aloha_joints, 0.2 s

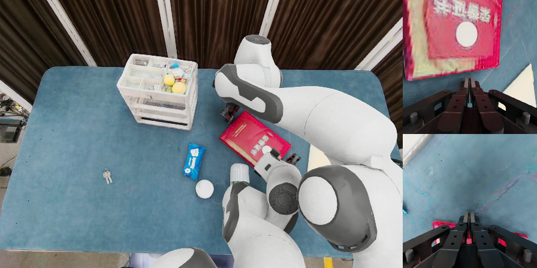R joints -8 57 28 -77 -14 114 -79, 643 -71 26, -29 13 -95, 76 -57 -31, 1. L joints -72 49 18 -110 -40 188 -122, 481 -275 27, 49 -28 -83, 67 -50 56, 1. Camera 237 -5 864, 37 3 -93, 9 -100 0
[-1.256, 0.848, 0.306, -1.912, -0.702, 3.275, -2.127, 0.02, -0.146, 1.000, 0.495, -1.350, -0.250, 1.995, -1.387, 0.02]

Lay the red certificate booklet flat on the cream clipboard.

[-1.247, 0.862, 0.296, -1.903, -0.701, 3.285, -2.125, 0.00, -0.141, 1.010, 0.492, -1.341, -0.253, 1.997, -1.387, 0.01]
